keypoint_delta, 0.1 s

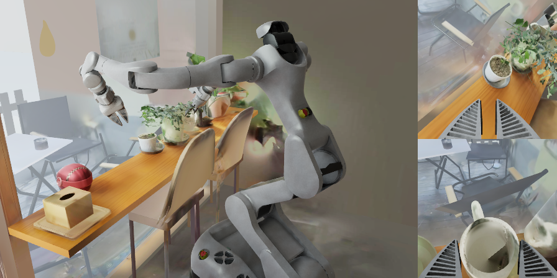R -135 619 2147, -52 76 38, 58 -1 81, 95. L -408 494 1596, 20 77 61, 87 -42 25, 22. Base. Camera 728, 0 34 94, 100 0 0

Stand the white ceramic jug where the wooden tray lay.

R500498500524499533476500466 L500500500504499501496502499 B500500500
